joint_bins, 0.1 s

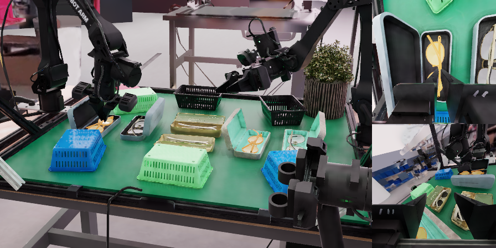R joints -21 96 36 32 -62 -6, -13 -77 140, -67 71 -22, 74 60 -31, 58. L joints -16 92 46 -57 -9 -106, -34 271 35, 20 17 -97, 1 -99 -17, 4. Camera -1178 -266 485, 91 23 -35, 25 -97 0

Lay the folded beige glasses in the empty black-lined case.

128 128 128 128 128 128 194 128 128 127 129 128 128 0
